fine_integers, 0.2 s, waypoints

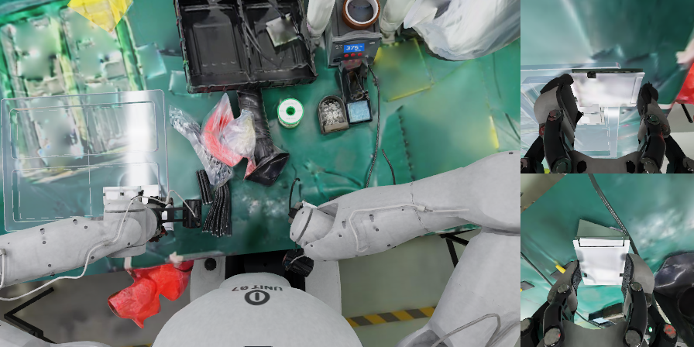R 195 -115 71, 0 0 -100, 42 91 0, 51. L 199 262 72, -1 0 -100, -100 -2 1, 70. Camera 287 -13 977, 3 2 -100, -1 -100 -2
19507,-11510,7058,6740,30673,-33,5148,19891,26210,7191,22422,-21882,-26,7024

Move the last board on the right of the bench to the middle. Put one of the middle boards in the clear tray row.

19122,-8728,7054,8075,30345,-38,1140,20546,29623,7276,22540,-21828,-28,2948
